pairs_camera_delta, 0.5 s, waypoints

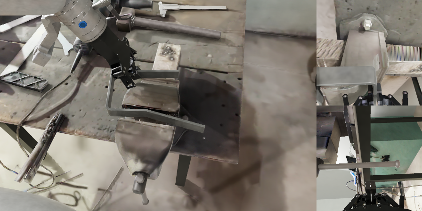R -13 275 616, -29 -81 50, 2 52 86, 0. L -48 -68 576, 47 46 76, -1 -85 52, 5. Camera 626, -2 -52 -85

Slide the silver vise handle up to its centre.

R: position x=-5 y=+9 z=+39 rotation rx=-2.4 ry=+0.4 rz=+0.0 | L: rotation rx=-0.1 ry=+0.0 rz=+0.0 grip=-5
